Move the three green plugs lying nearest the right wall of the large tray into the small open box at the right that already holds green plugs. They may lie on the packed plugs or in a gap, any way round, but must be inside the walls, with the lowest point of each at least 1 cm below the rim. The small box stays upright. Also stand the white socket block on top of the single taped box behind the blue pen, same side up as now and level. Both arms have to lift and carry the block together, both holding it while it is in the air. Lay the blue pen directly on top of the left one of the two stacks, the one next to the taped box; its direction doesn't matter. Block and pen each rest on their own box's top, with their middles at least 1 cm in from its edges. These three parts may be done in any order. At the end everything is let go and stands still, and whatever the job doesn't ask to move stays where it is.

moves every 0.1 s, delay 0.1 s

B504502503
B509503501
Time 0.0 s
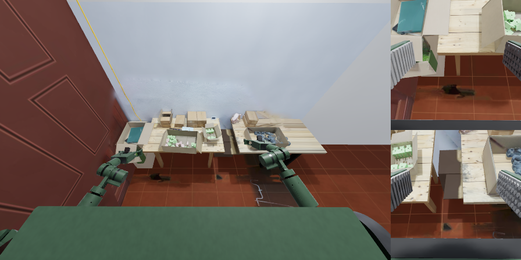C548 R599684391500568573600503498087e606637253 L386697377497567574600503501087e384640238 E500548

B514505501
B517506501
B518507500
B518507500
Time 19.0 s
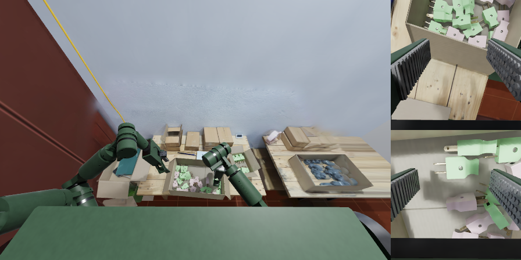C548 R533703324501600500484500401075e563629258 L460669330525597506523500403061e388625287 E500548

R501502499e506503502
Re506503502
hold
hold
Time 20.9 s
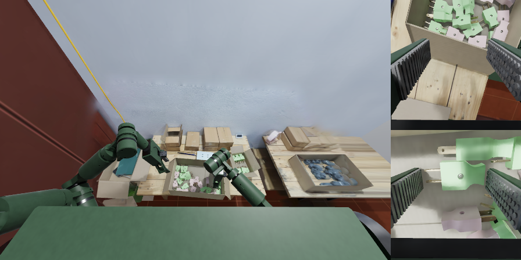C548 R533712324499600500484500401066e570632259 L460669330525597506523500403061e388625287 E500548

R500501500500500500493
R499501500500500500493
R500500499500500500493
R500500500500500500493
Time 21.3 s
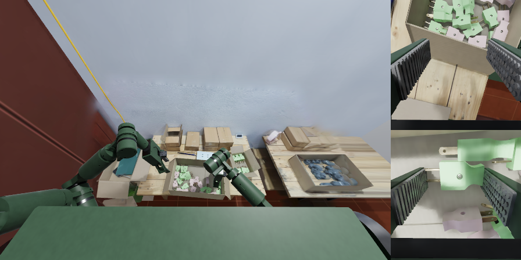C548 R533712324500600500484500401059e570632259 L460669330525597506523500403061e388625287 E500548

R500501500500500500495
R500500500500500500495
R500500499500500500506
R500494500
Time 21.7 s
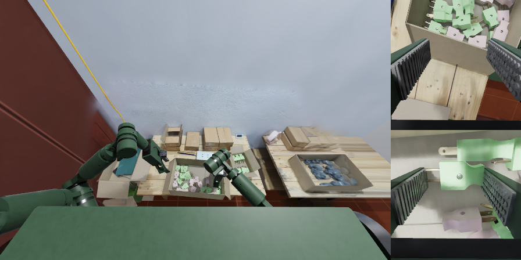C548 R533712324500600500485500401059e570632259 L460669330525597506523500403061e388625287 E500548

R500488501
R499473502
R499460502
R501449505
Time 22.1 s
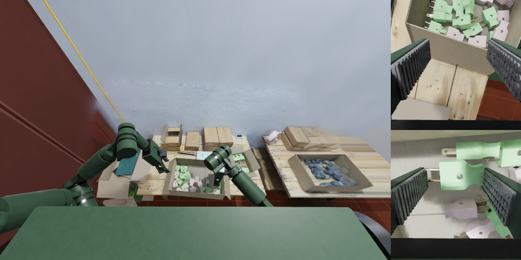C548 R533703324500600499484499401059e569631261 L460669330525597506523500403061e388625287 E500548

R503439506501498500500e499490523
R522457519501487500500e518495531
R543479531501478500500
R554493535500476500500
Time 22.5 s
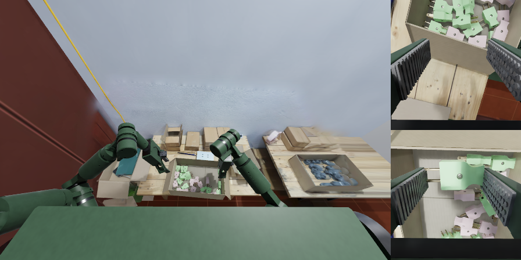C548 R540684329500600500499500400059e573628270 L460669330525597506523500403061e388625287 E500548

R555503535500474500500
R557505535501474500500
R557504535501475499500
R548503529500479499500
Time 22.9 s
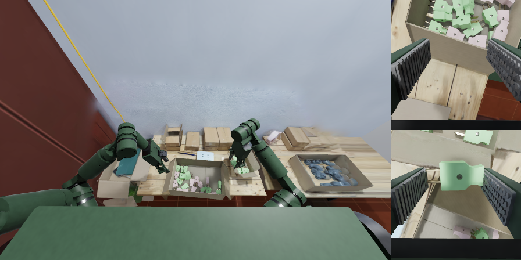C548 R564684344500600500538500408059e590627281 L460669330525597506523500403061e388625287 E500548

R540503524500482500500
R528502516500488500500
R516501509500493499500
R507501505500496500500
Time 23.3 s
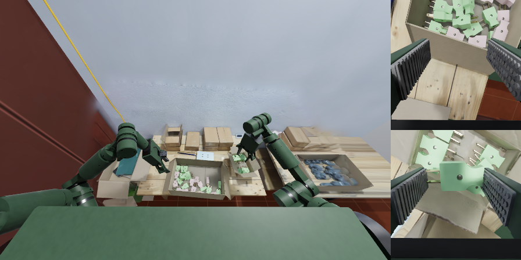C548 R578685353500600500559500419059e601624287 L460669330525597506523500403061e388625287 E500548

R502500501
hold
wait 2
R500506500
R500511500
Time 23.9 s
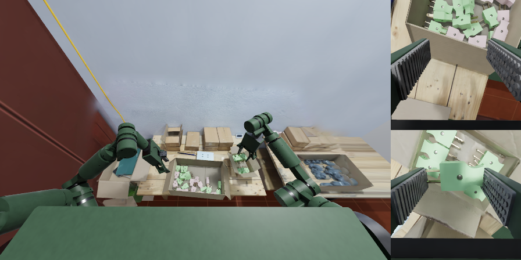C548 R579686354500600500561500420059e602624287 L460669330525597506523500403061e388625287 E500548

R499522499500502499500
R499532499
R499533498
R500529498499501500500
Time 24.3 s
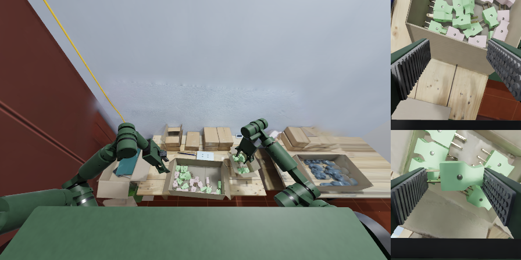C548 R579696354501600500559500419059e602625285 L460669330525597506523500403061e388625287 E500548

R500521499
R500512499
R500505500500500500514
R500501500500500500514
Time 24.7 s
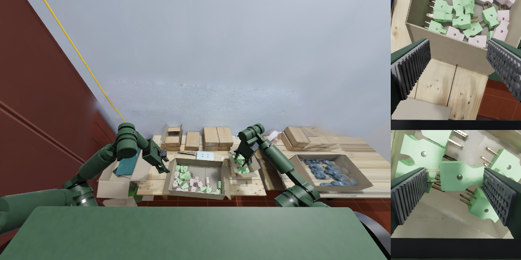C548 R579704354501600500558499419060e602626284 L460669330525597506523500403061e388625287 E500548

R500501500500500500512
R500501500500500500505
hold
hold
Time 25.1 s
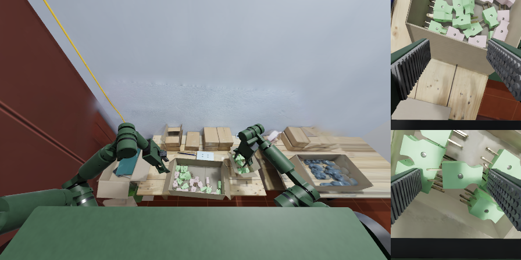C548 R579704354501600500558499419071e602626284 L460669330525597506523500403061e388625287 E500548

R500494500
R500488500
R500475500
R500464500
R490457495501504500500
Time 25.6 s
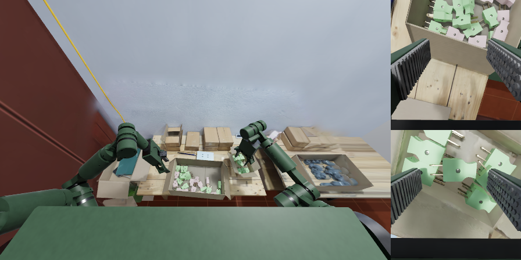C548 R579695353501600499558499419071e601625285 L460669330525597506523500403061e388625287 E500548

R482453488500509499500
R466475477499516498500
R452497468500522498500
R448504463499523498500
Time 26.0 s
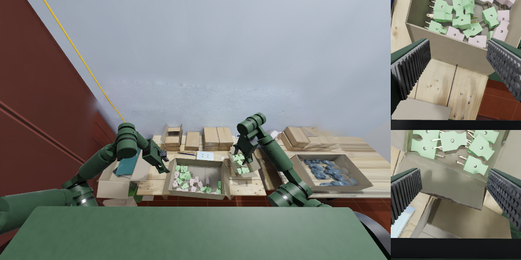C548 R568682346503600499541497409071e593625284 L460669330525597506523500403061e388625287 E500548

R447506461498523498500
R448506461498523498500
R450506463498522498500
R461519468499518498500
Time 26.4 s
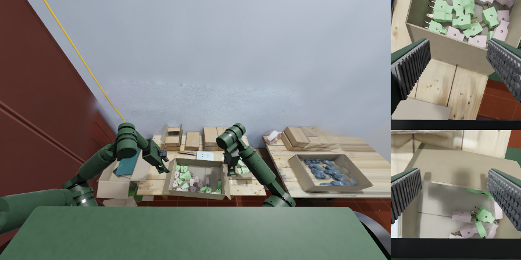C548 R546684329506600495505494400071e576627275 L460669330525597506523500403061e388625287 E500548

R473533474499513499500
R490539483499507500500
R502539492
R505527496
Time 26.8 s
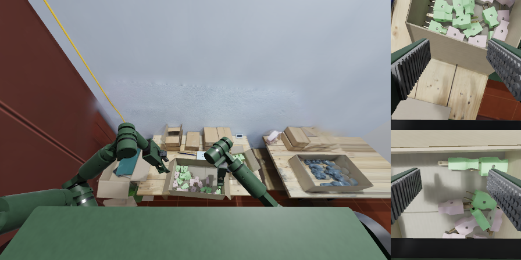C548 R537697320505600493489494401071e570630265 L460669330525597506523500403061e388625287 E500548

R504516498
R502508499
R501503499
Re504500503
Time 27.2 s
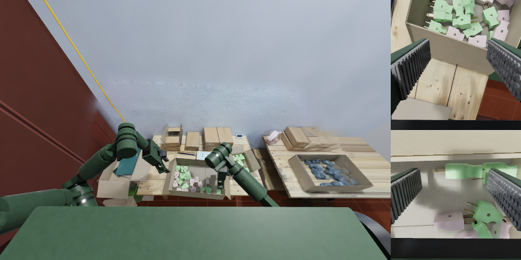C548 R539704320506600493488493401071e572631263 L460669330525597506523500403061e388625287 E500548

Re504500504
hold
hold
hold
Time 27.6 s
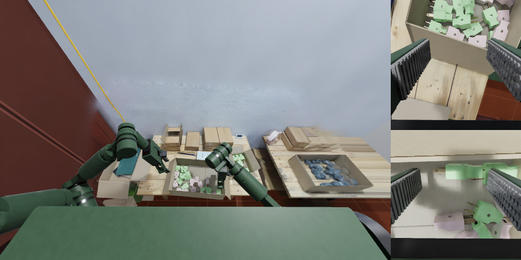C548 R539704320506600493488494401071e573632264 L460669330525597506523500403061e388625287 E500548

hold
R500503500
R500506499
R501510498
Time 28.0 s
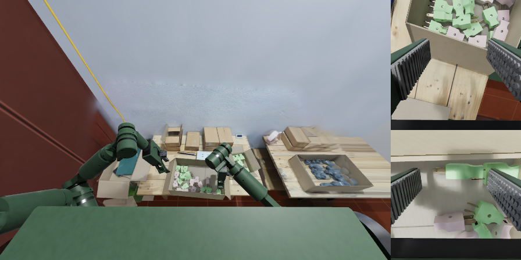C548 R539705320506600493489494401071e573632264 L460669330525597506523500403061e388625287 E500548

R502513498
R502510499
R501507499
R500504499500500500495
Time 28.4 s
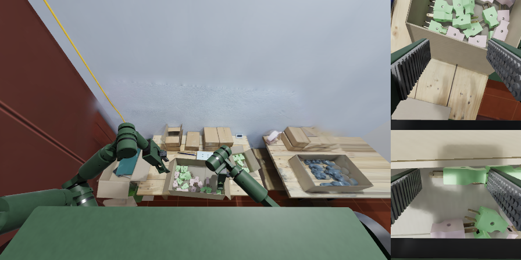C548 R539709319506600493488494401071e574632263 L460669330525597506523500403061e388625287 E500548

R500502500500500500495e506501504
R500501500500500500495e506500504
R501500501500500500493
R500500500500500500493
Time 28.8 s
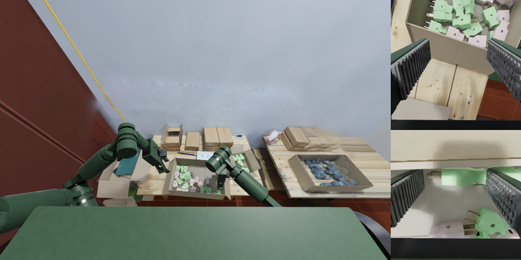C548 R539709319505600493489493401065e575633264 L460669330525597506523500403061e388625287 E500548

R500500500500500500493
R500500500500500500493
R500500500500500500495
R500501500500500500495
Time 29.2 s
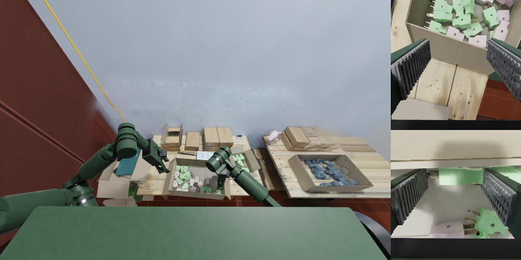C548 R539709319505600493489493401059e575633264 L460669330525597506523500403061e388625287 E500548

R500494501500500500506
R499487501
R498473503
R497460504
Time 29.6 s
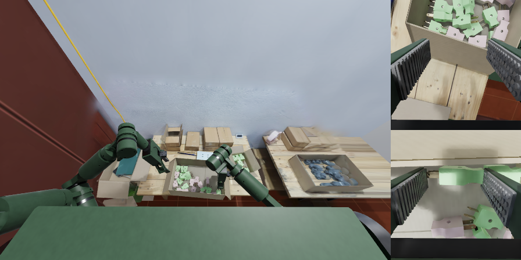C548 R539703319506600492489493401059e574631266 L460669330525597506523500403061e388625287 E500548

R498447507500498500500
R500439509500495500500
R513458521501480501500
R526479532501465501500
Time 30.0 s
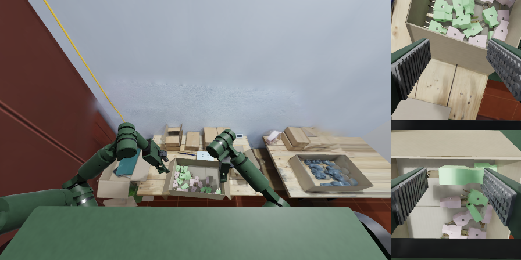C548 R540683323506600493498493400059e573627273 L460669330525597506523500403061e388625287 E500548

R533493535500462500500
R533501534500463500500
R534503533501463499500
R534503532501462499500
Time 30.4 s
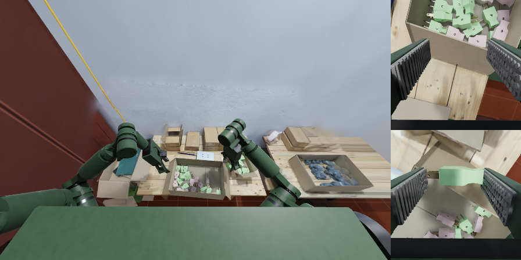C548 R553680337508600497554493416059e585623284 L460669330525597506523500403061e388625287 E500548

R533503532500462500500
R534504533500463500500
R534503532500463499500
R533503531500463499500
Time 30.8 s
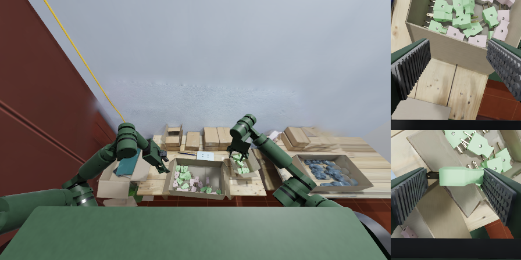C548 R567682352508600503592494462059e600619291 L460669330525597506523500403061e388625287 E500548

R529503528500469500500
R523502522500475500500
R516501515500483500500
R511501510500489499500
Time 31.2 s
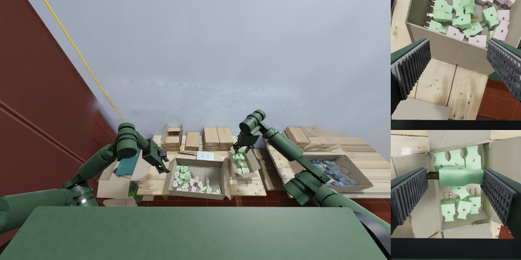C548 R578683362506600506600494506059e610615295 L460669330525597506523500403061e388625287 E500548

R505501505500494499500
hold
hold
hold
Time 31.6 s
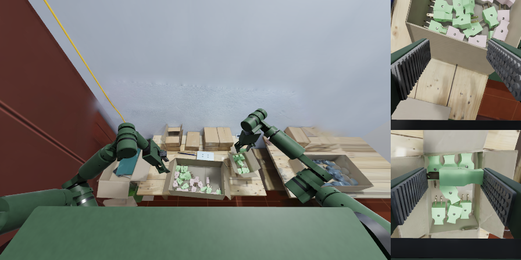C548 R580683364506600507599493513059e611614296 L460669330525597506523500403061e388625287 E500548

R500505500
R500510500
R501521500
R501531500
R501532499
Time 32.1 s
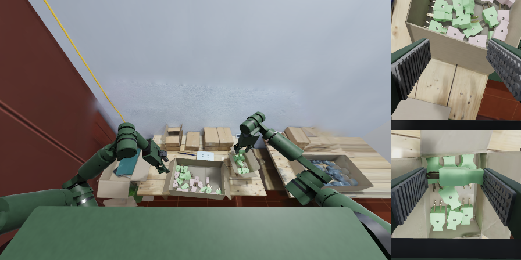C548 R580692365506600507599493513059e610615294 L460669330525597506523500403061e388625287 E500548

R501528499
R501519499
R501512499e505500499
R500506500500500501514e507498501
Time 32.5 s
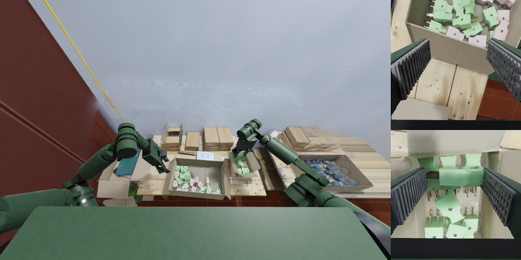C548 R580700365506600507599493513059e610617292 L460669330525597506523500403061e388625287 E500548

R501502500500500501514
R500501500500500500511
hold
hold
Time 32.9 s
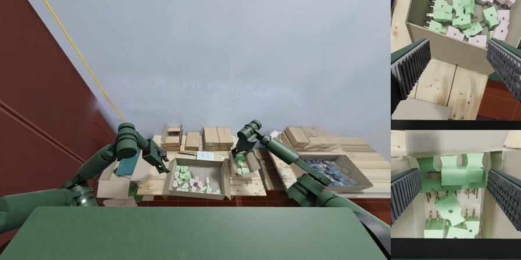C548 R580701365506600507599494513071e611616293 L460669330525597506523500403061e388625287 E500548

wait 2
R500494500
R500488500
R500474500
R499462500
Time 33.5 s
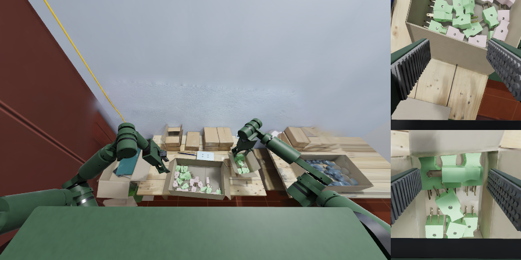C548 R580696364506600507599493513071e611616294 L460669330525597506523500403061e388625287 E500548

R490458493500501499500
R482455484500502498500
R468477471500503496489
R456498460500505494489
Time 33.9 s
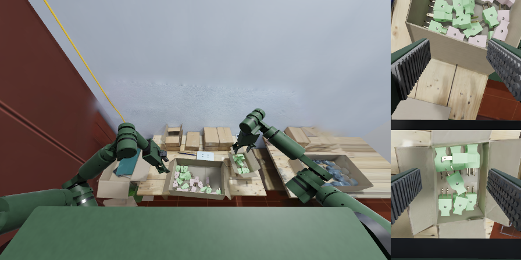C548 R572679357510599506599489509069e607614295 L460669330525597506523500403061e388625287 E500548

R452506455499505493483
R453507455498504493492
R453507455498504494488
R454507456499504494491
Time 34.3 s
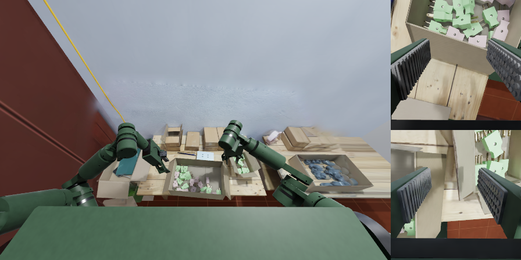C548 R555681340520598503598480502050e593617292 L460669330525597506523500403061e388625287 E500548

R454506456499504493486
R454506456499505493492
R462516460499504494489
R472526465499503496495
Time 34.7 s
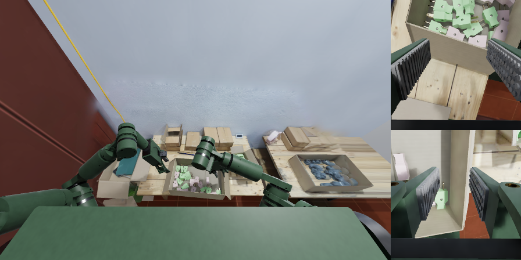C548 R536685321530595500595470495033e574618285 L460669330525597506523500403061e388625287 E500548

R491533479499502497500
R508536493
R510528498
R506517499
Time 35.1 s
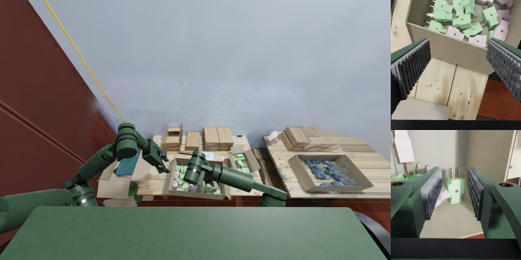C548 R533698314533594498594467493029e569621279 L460669330525597506523500403061e388625287 E500548

R503507500
R501502500
hold
hold
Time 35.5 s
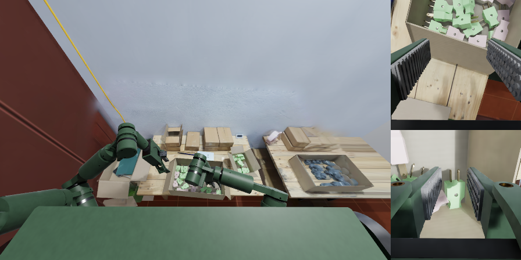C548 R534701313533594498594467493029e570622278 L460669330525597506523500403061e388625287 E500548

hold
R502506499500500500493
R504511499500500501492
R506517498500500501490
R508521498
R506515499
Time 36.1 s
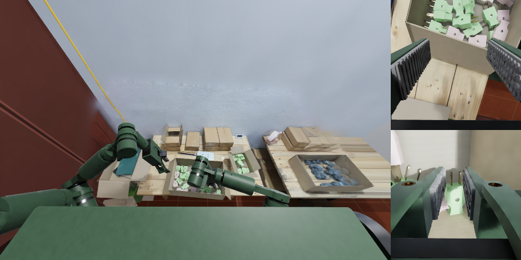C548 R536707313532595498594468493019e572624277 L460669330525597506523500403061e388625287 E500548

R504509500
R502504500
hold
R498501500500497503500
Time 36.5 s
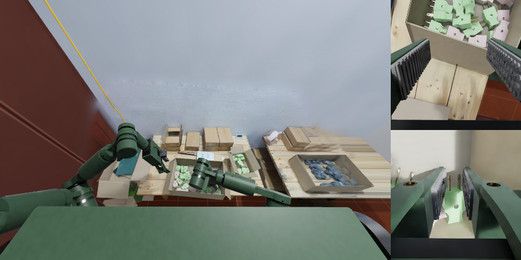C548 R537710313532595498594468493018e574625276 L460669330525597506523500403061e388625287 E500548

R495502501500494506500
R495502500500492506500
R495501500500490506500
R496501500499491505500
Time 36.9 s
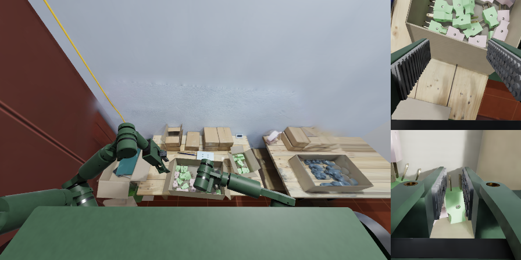C548 R535711313525597501597475503017e579627276 L460669330525597506523500403061e388625287 E500548

R497501500499492504500
R499501500500496503490
R500501500500499501490
R500500500500500500494
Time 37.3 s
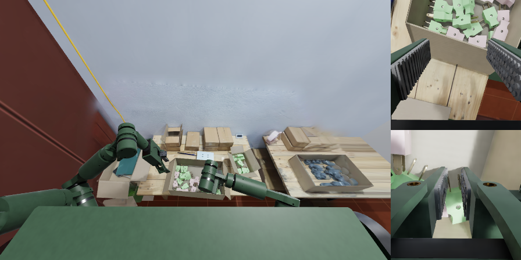C548 R534711313519598503597480512014e583629275 L460669330525597506523500403061e388625287 E500548

R500500500500500500494
R500501500500500500494
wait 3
R499494501
R498487502
R496472504
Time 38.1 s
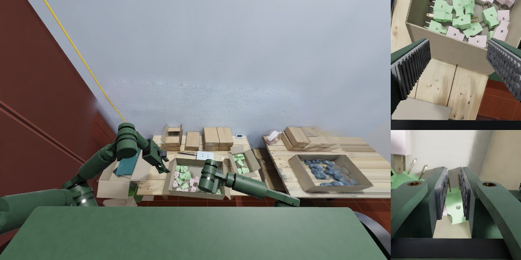C548 R534709313520598503597480512014e582628276 L460669330525597506523500403061e388625287 E500548

R495459506
R498447510500502500490
R502439513500503500490
R522459520501518501490
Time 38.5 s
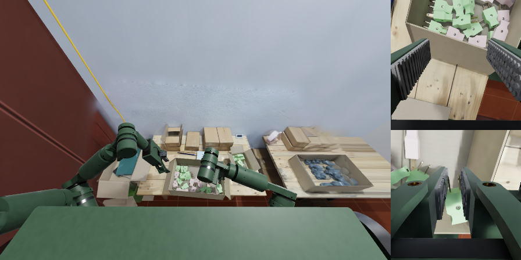C548 R534689316520598502597479510014e581624281 L460669330525597506523500403061e388625287 E500548

R543480525501533501490
R552493525500538500490
R552502524500539500490e519504502
R553504524500539500490e520503503
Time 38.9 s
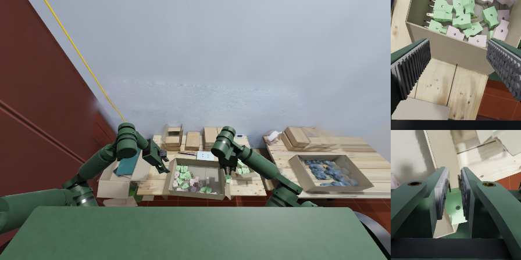C548 R555681328518598492588480456014e588622286 L460669330525597506523500403061e388625287 E500548

R553505523500539500490
R554504525500539500490
R552504524500538500490
R546503521500533500490
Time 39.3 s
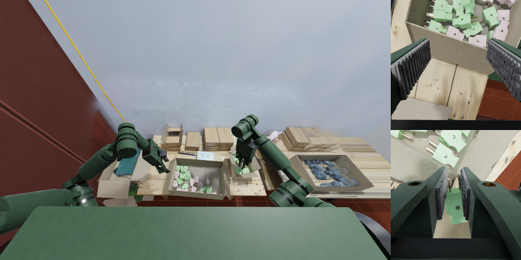C548 R575683337511598484554480418014e597622288 L460669330525597506523500403061e388625287 E500548

R537502517500527500490
R526502512500519500490
R516501507500512500490
R507500503500506500490
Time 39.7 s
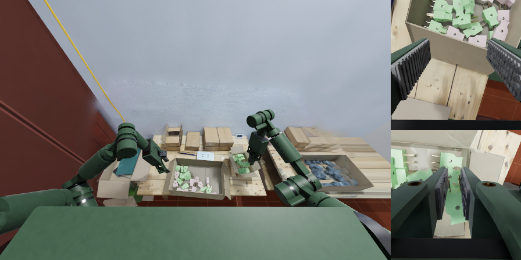C548 R590684343505598481521480404014e603620291 L460669330525597506523500403061e388625287 E500548

R502500501
hold
hold
R501505500
R501510500
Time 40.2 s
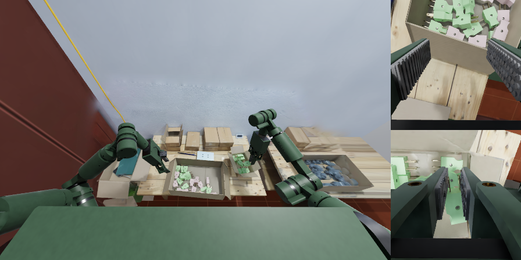C548 R591685344504598481518480404014e604620291 L460669330525597506523500403061e388625287 E500548

R502521498
R503531497
R503531496
R502529496
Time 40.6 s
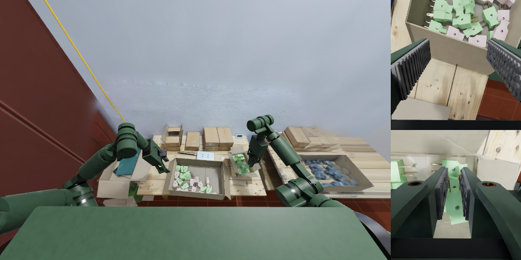C548 R592694343504598481518480404014e605622289 L460669330525597506523500403061e388625287 E500548

R502520497
R501512498
R500505499500499500514
R500501500500499500511
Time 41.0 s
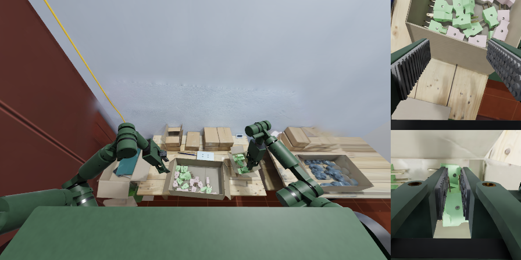C548 R592702342504598481518480404014e605624287 L460669330525597506523500403061e388625287 E500548

R500501500500500500510
hold
hold
hold
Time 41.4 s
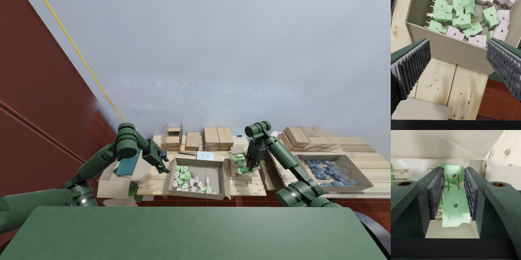C548 R592702342504598481518480404023e605624287 L460669330525597506523500403061e388625287 E500548

R500495500
R500489501
R499476502
R499465502
R492455499501500500506
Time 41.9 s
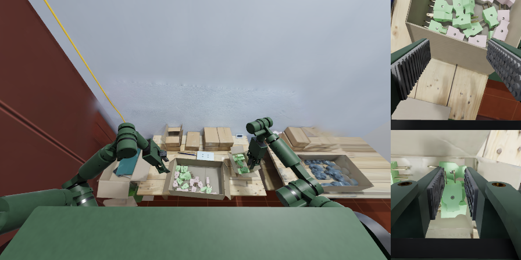C548 R592694342504598480518480404023e604623288 L460669330525597506523500403061e388625287 E500548

R485449496502501501506
R466464490504503502518
R449478483506504503515
R443485478506504504524
